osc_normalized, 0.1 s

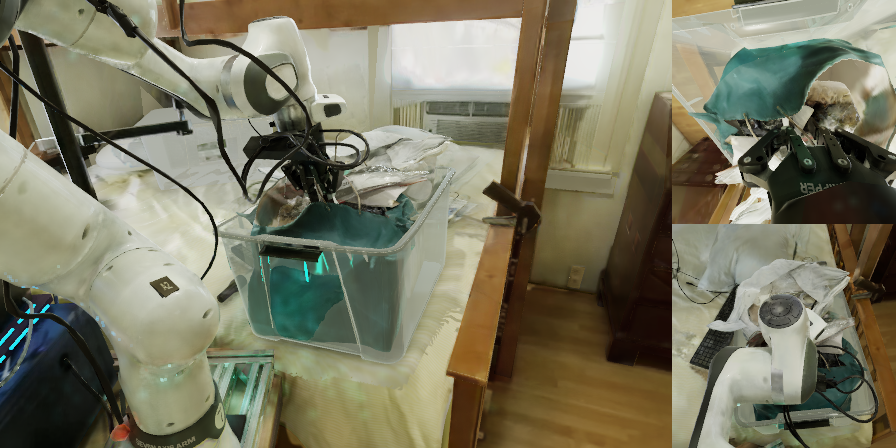R 367 -196 308, 10 -18 -98, 47 87 -11, 28. Camera -411 -270 657, 89 6 -46, 3 -100 -6

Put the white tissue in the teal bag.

[0.000, 0.000, 0.000, 0.000, 0.000, 0.000, 0.99]
